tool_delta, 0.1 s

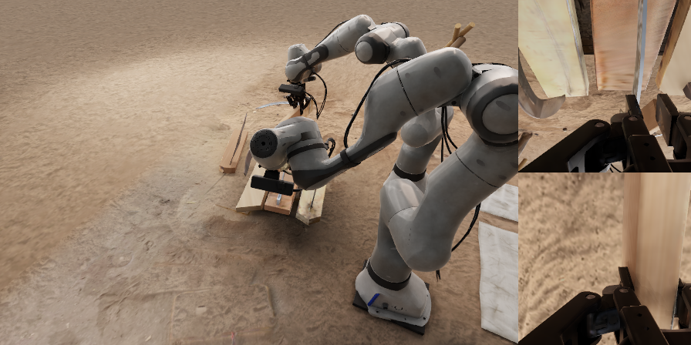R 206 849 1456, 10 99 -7, -82 12 56, 26. L 77 681 807, 20 74 64, -95 0 31, 18. Camera 943, -1 66 75, 100 1 0

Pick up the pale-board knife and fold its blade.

R501501499500500500474 L500500500500500500499
